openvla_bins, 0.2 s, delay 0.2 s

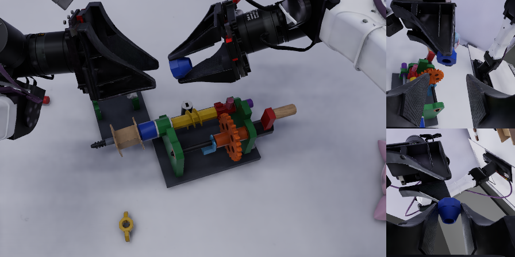R -16 -91 556, -94 26 22, 34 78 53, 30. L -64 -84 550, 100 -8 -3, 2 56 -83, 52. Camera 706, 5 -47 -88

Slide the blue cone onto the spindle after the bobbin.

128 128 128 128 128 128 0 138 126 127 129 132 131 133
